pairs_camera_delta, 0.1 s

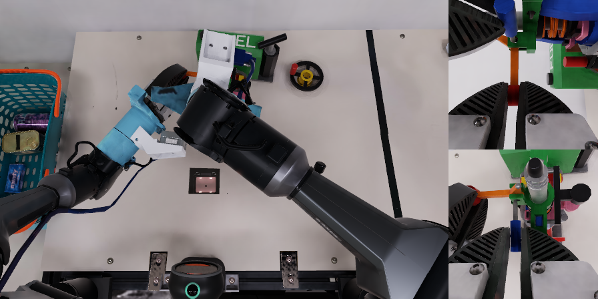R -33 -91 558, -9 -26 96, 98 16 14, 10. L -83 -139 587, 60 -77 22, 0 28 96, 11. Camera 709, -1 -28 -96

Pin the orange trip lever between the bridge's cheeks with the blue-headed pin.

R: position x=+1 y=-4 z=+2 rotation rx=+0.3 ry=+0.2 rz=+0.4 grip=-10 | L: position x=+0 y=+0 z=+0 rotation rx=+0.0 ry=+0.0 rz=+0.1 grip=-11
